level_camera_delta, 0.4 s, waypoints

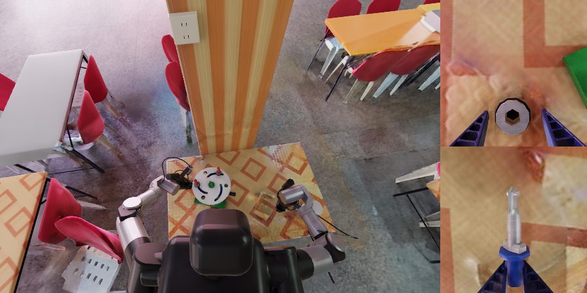R 332 1257 268, 3 100 -1, -48 1 -88, 15. L -232 1297 440, 30 87 40, 81 -1 -59, 54. Camera 1314, -2 88 48, 100 2 0

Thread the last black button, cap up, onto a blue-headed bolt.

R499500500501500500485 L499501503500500500458
